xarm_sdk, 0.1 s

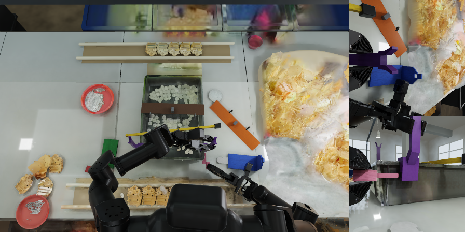R 274 -130 66, 52 85 -1, 0 -2 -100, 20. L 374 -137 167, -1 -83 -56, -100 1 -1, 20. Camera 74 59 1389, 35 0 -94, 0 -100 0
right.set_servo_cartesian([274.2, -130.0, 65.8, -90.6, -0.6, -31.3])
right.set_gripper_position(159)
left.set_servo_cartesian([373.6, -137.5, 166.8, -179.2, -56.0, -91.4])
left.set_gripper_position(162)

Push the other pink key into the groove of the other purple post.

right.set_servo_cartesian([274.1, -130.2, 66.5, -90.6, -0.7, -31.3])
right.set_gripper_position(0)
left.set_servo_cartesian([373.9, -132.0, 167.1, -179.4, -59.9, -90.8])
left.set_gripper_position(0)
